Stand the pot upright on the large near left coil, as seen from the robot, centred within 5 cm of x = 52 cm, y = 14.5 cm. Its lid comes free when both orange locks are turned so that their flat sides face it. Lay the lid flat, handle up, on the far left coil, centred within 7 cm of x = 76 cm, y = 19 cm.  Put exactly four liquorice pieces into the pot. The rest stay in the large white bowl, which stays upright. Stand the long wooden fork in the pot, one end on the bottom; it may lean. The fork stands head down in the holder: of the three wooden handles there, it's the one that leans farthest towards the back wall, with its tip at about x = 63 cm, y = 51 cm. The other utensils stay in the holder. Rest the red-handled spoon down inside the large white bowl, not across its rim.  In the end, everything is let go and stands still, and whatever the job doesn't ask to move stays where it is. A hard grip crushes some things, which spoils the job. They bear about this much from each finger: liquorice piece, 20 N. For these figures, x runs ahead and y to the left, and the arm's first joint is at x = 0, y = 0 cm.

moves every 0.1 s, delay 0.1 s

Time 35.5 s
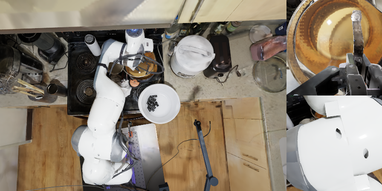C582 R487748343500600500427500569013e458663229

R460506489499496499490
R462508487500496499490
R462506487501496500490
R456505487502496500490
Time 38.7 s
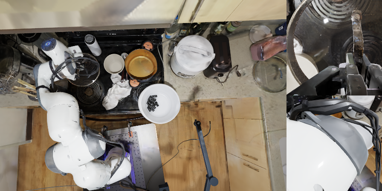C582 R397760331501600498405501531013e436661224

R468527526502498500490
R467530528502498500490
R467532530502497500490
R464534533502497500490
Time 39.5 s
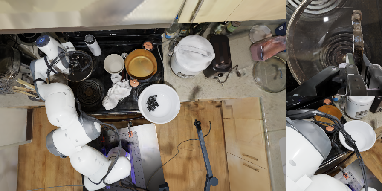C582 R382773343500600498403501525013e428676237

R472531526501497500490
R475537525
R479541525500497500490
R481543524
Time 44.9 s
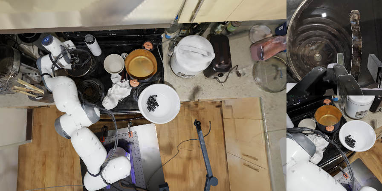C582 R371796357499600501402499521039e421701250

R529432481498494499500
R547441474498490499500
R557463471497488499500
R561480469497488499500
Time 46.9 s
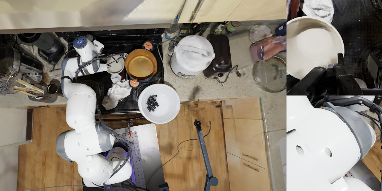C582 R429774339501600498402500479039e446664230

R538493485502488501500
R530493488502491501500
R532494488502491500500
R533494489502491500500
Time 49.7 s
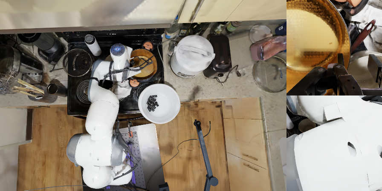C582 R470774332500600500408500460039e457659224

hold
hold
hold
hold
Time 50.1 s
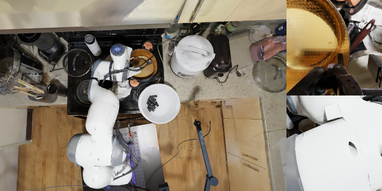C582 R470774332500600500408500460039e458659224

R500508500
R500518500
R500527501
R500531503
R501530504
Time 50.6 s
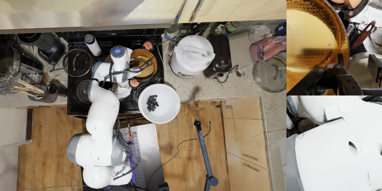C582 R470779331500600500408500460039e458660225

R501527505
R501523506
R501519506
R500517506
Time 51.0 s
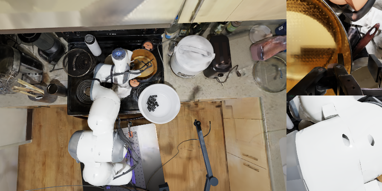C582 R470785331500600500408500460039e458661227

R500513505
R500513505
R501514505
R501514505
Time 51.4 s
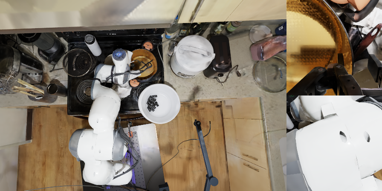C582 R470787331500600500408500460039e458662228

R501513505
R500511505
R500509505
R500507505
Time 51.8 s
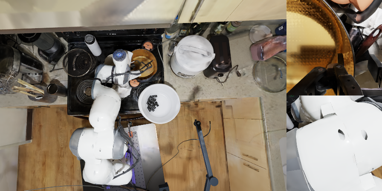C582 R470789331500600500408500460039e458663229

R500507505
R500506505
R500504505
R501502505
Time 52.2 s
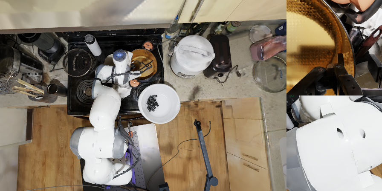C582 R470790332500600500408500460039e458664230

R501500504500500499460
R500499502500500499460
R500499501500500500463
R500499499500500500474
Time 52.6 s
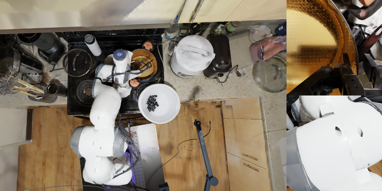C582 R470790333500600500408500460016e458664231

R500499499499500500484
R499500498499500500493
R499500498499500500493
R499500498499500500493
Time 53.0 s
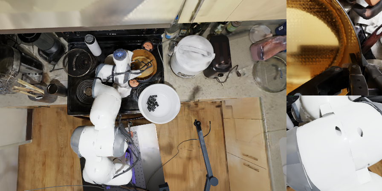C582 R470790333500600500408500460007e458664231

R499500498
R499500498
R499500498
R499500498
R499500498
R499500498
R499500498
R499500498
R500500498
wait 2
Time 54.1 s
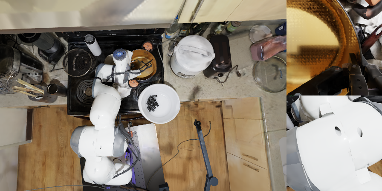C582 R470790333500600500409500460007e458664231

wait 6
R506490501
R511480503
R515468505
R519458508
R517445509
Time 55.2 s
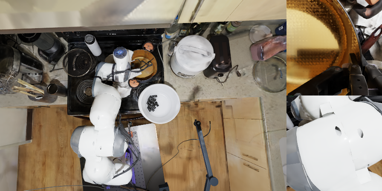C582 R472787333500600496408498460006e458664230

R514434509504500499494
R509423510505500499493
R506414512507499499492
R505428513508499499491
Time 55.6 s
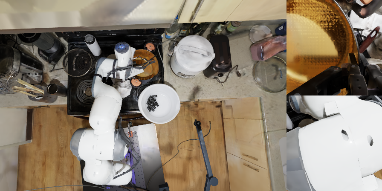C582 R474775332499600493408496461010e459661226

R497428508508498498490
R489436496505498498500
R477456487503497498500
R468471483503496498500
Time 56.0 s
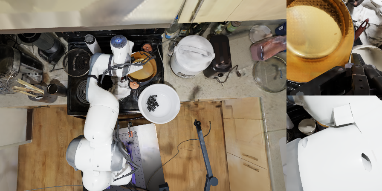C582 R471754332498600497409497459000e458657219

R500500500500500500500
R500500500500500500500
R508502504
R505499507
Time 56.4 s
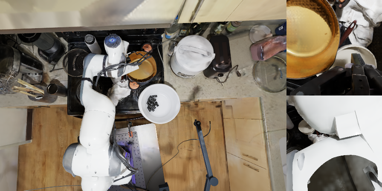C582 R467753329498600495409496458000e456655216

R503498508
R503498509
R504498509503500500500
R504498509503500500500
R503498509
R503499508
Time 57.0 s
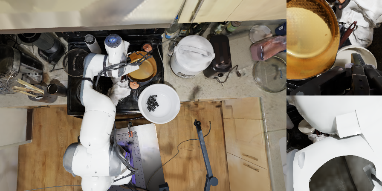C582 R467752329498600495409496458000e457655216

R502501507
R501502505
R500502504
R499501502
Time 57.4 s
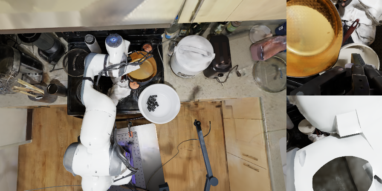C582 R468752331498600497409497459000e457655217

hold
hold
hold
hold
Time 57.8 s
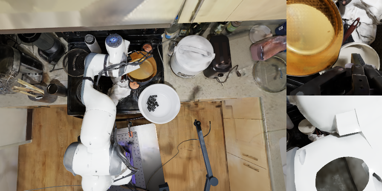C582 R468752331498600497409497458000e457655217

hold
R501513499501500499514
R503527499502500499512
R504539498502501499525
R505543495502501499515
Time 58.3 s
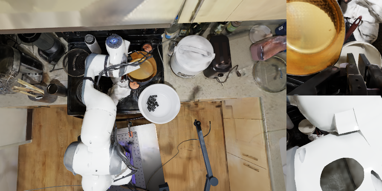C582 R468757332498600499409498458013e457656218

R505539494502501498514
R504529494501500499505
R503521494501500499512
R503516494501500499512
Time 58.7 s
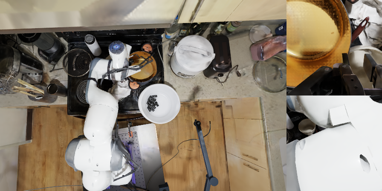C582 R469767332499600500409499459027e457657220

R502514494501500498512
R502514494501500498505
R502513494
R502513494
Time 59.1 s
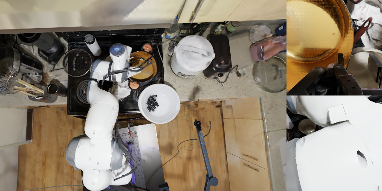C582 R470771332499600502409500459039e457658221

R503512494
R503511495
R503508495
R503506495
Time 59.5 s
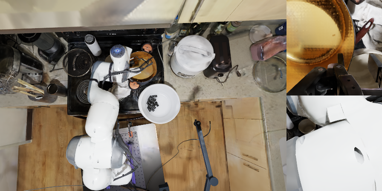C582 R470773332499600502409500459039e458658222

R503504494
R502503494
R502503494
R502502494
R502502495
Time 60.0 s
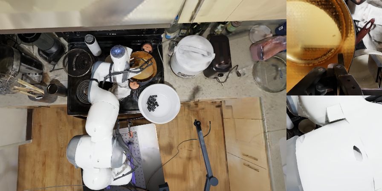C582 R470774332499600502409500459039e458658222

R502500496
R502499497
R502497497
R501497498
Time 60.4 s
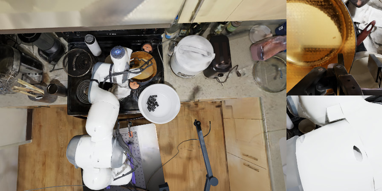C582 R471775331500600502409501459039e458658222

R500497498
R499498499
R498499499
hold
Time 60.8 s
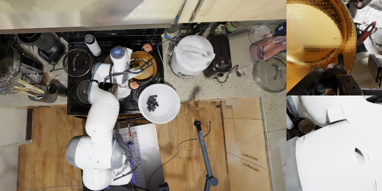C582 R471774331500600502409501458039e457658222

hold
hold
hold
hold
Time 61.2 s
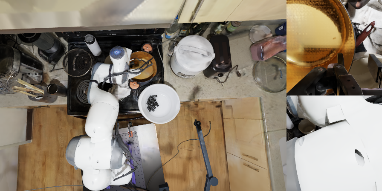C582 R470774331501600502409501459039e457658222

R500510499
R499520499
R499529498
R499533500
R499532502
R499528504
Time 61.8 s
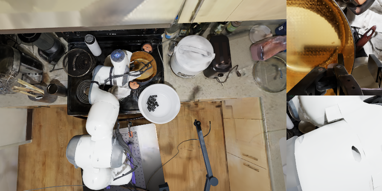C582 R470782329501600502409501459039e457659223

R499524505
R499520505
R499517505
R499514505
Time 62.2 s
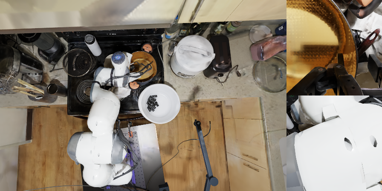C582 R470787329501600502409501459039e457660226

R499513505
R499514505
R499514505
R499513505
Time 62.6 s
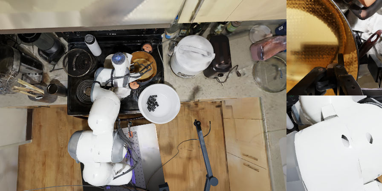C582 R470789329501600502409502459039e457661227

R499511505
R499509505
R499507505
R499506505
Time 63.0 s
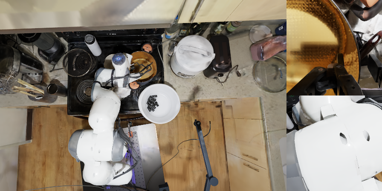C582 R470791329501600502409502459039e458662228

R499506505
R499504505
R499502505
R499500504499500501460
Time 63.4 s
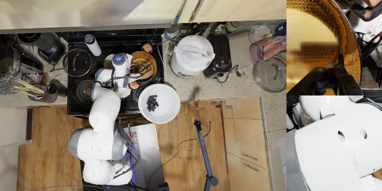C582 R470792329501600502409502459039e458663229

R499499503499500501460
R499499501499500501463
R498499499499500501474
R498499498499500501484
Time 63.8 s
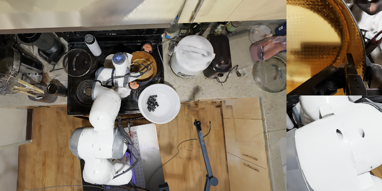C582 R470792331501600502409502459006e458663229

R499499497499500501494
R499499497499500501494
R499499497499500501494
R499499497
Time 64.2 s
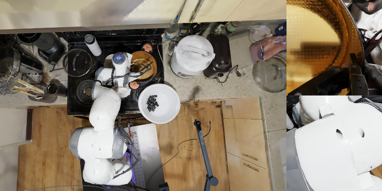C582 R470792331501600502409502460006e458663229

R499500497
R499500498
R499500498
R498500498
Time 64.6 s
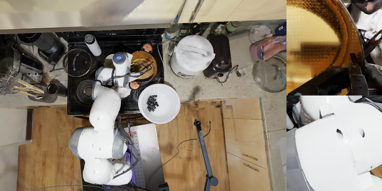C582 R470792330500600501408501460006e458663229

R498500498
R499499498
R499499499
hold
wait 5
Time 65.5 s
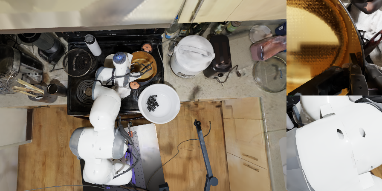C582 R470792330500600501409501459006e458663229

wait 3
R504491501
R508483503
R512475505
R515468507
R516464510
R517458513503501499495
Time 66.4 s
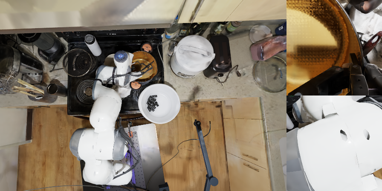C582 R471788329498600498409498458005e458662228

R516453514504501498494
R515449515505502497494
R514455515506502497494
R514463514506502496494
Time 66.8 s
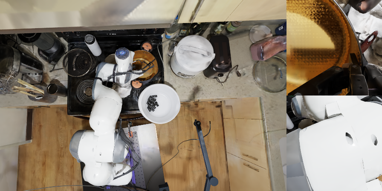C582 R472782329497600496410496457006e459661226

R514472513505502496494
R514477512505502496494
R514479513505502496494
R514479514506502496494
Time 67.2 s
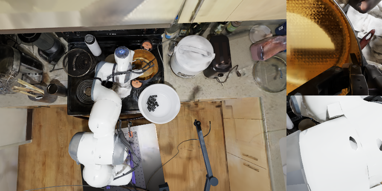C582 R472780329497600496410496457006e459660225

R514480513505502496494
R512485509504502496494
R509492505503502497494
R505499502
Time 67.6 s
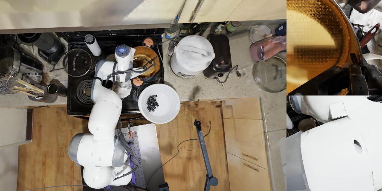C582 R475774332499600501409499459006e459659223

R501503501
R499505500
R499505500
R498505500
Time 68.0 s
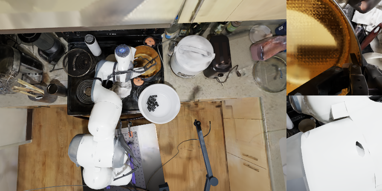C582 R476774332500600501409500460006e459659223

R498504500
R498502501
hold
hold
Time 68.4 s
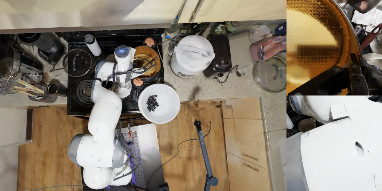C582 R475774332500600501409500459006e459659223

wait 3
R500484500
R499468499499500500494
R494449495
R490434490498499500494
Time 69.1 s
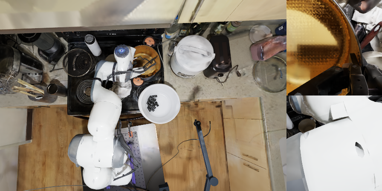C582 R475771333500600502409501459006e458658221

R479438482497498500494
R470449475497497500494
R464463471497496500494
R459479468497496500494
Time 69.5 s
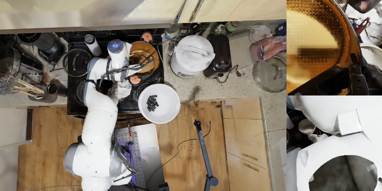C582 R469755331500600502409501458006e457654214

R457490464497496500494
R456495462497496500494
R467496467498496500494
R468495468499496500494
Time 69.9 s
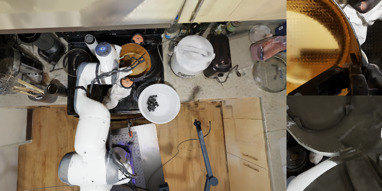C582 R456754324500600500411500454006e454651208

R467493469499496500494
R463493468500496500494
R469493474500497500494
R467493473501496500494
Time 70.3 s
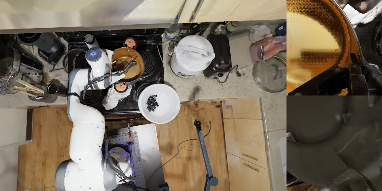C582 R446754317500600499413499451006e453650203

R466494473501496500494
R462494471501496500494
R469494475501497500494
R467494474501496500494
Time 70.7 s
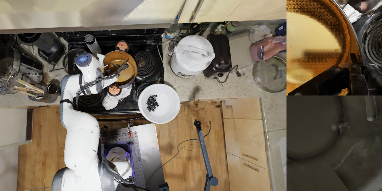C582 R435754311500600499415499448006e451649199

R465494473501495500494
R461494471501494500494
R468494475501495500494
R467495475501495500494
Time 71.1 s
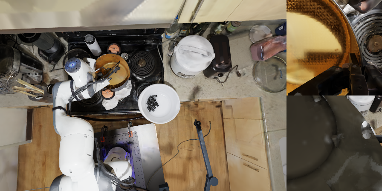C582 R425754305500600499418500443006e450648195

R466495474501494500494
R462496473501493501494
R469495477501494501494
R467496476501493501494
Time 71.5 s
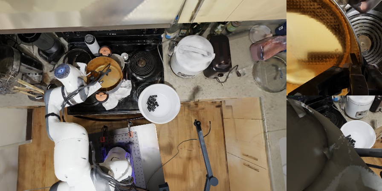C582 R414754300501600499422500438006e449647193

R465496475500492501494
R460497473500491501494
R467496477500493501494
R465497476500492502494
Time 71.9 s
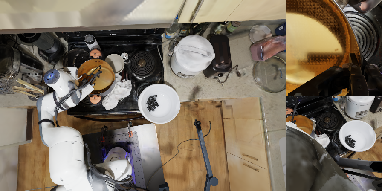C582 R404755294502600499427501431006e448647191

R464497476500490502494
R460498474500489502494
R468497478500491502494
R469505478500491502494
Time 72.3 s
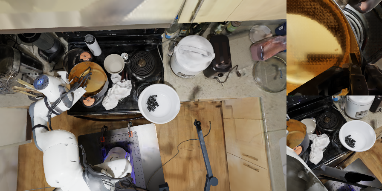C582 R393756289502600500434502425006e446647190

R469512479499490502494
R468518478499490502494
R473529482499491502494
R479538486499493502494
